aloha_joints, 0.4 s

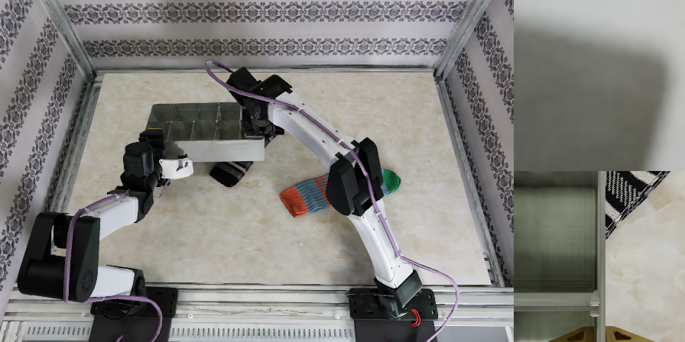R joints 42 134 131 -72 14 38, 413 0 134, 35 -1 -94, 1 -100 1, 3. L joints -5 78 25 23 -6 86, 369 277 104, 87 0 -50, -50 1 -87, 92. Camera -176 -5 966, 49 2 -87, 1 -100 -2
[-0.085, 1.367, 0.442, 0.400, -0.107, 1.500, 0.99, 0.725, 2.336, 2.283, -1.252, 0.238, 0.657, 0.03]

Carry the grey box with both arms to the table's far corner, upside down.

[-0.086, 1.567, 0.313, 1.011, -0.128, 1.528, 1.00, 0.725, 2.336, 2.281, -1.252, 0.243, 0.652, 0.00]
